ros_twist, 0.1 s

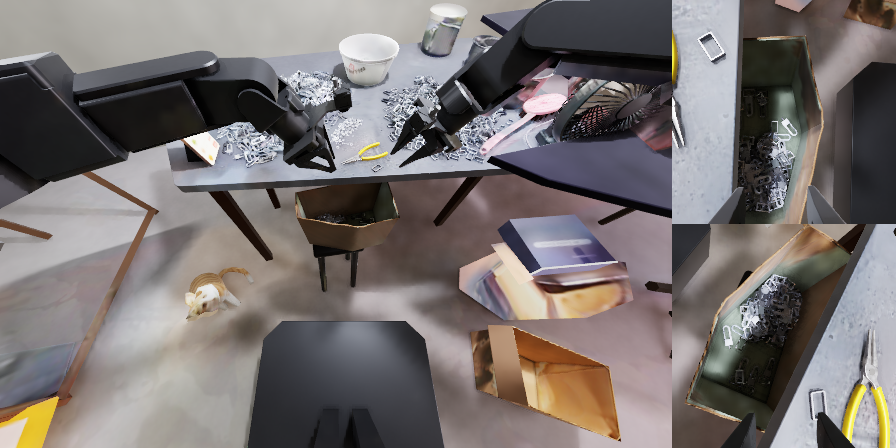R 544 -103 89, -2 57 -82, 79 51 34, 28. L 533 38 88, 5 -57 -82, -100 -9 1, 29. Base. Camera 218 23 391, 50 1 -87, 0 -100 -1

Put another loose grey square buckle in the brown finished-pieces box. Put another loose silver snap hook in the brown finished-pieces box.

right_twist: {linear: {x: -0.005, y: 0.004, z: 0.002}, angular: {x: 0.01, y: 0.02, z: 0.00}}
right_gripper: {position: 0.030}
left_twist: {linear: {x: -0.007, y: -0.002, z: 0.002}, angular: {x: -0.01, y: 0.02, z: 0.00}}
left_gripper: {position: 0.030}
cmd_vel: {linear: {x: 0.000, y: 0.000}, angular: {z: 0.00}}
